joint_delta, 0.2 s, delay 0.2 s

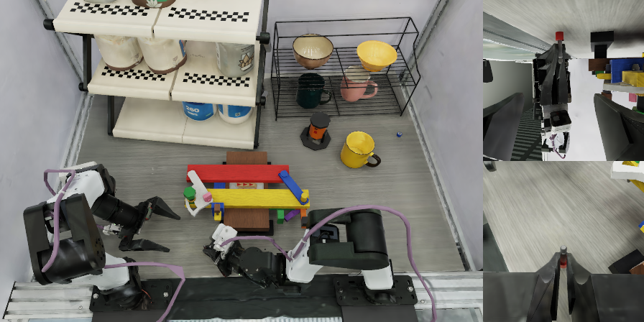R joints 85 112 31 67 26 6, 106 115 42, 51 83 -23, 85 -53 0, 6. L joints 16 82 40 -74 37 -50, 133 212 98, -17 -68 -71, 97 -25 1, 80. Camera -193 21 953, 53 0 -85, -2 -100 -1

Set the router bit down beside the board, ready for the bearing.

R498500513467497503494 L500500500500499500501
